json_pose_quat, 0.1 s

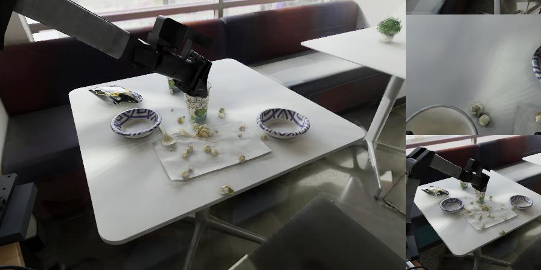R 517 188 107, 78 36 -52, 34 -93 -13, 30. Camera 318 -465 443, 24 78 -58, 95 -31 -2
{"arm": {"position": [0.517, 0.188, 0.107], "rotation": [0.141, -0.862, -0.122, -0.472], "gripper": 0.030}}

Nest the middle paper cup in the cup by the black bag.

{"arm": {"position": [0.533, 0.192, 0.114], "rotation": [0.137, -0.853, -0.120, -0.489]}}
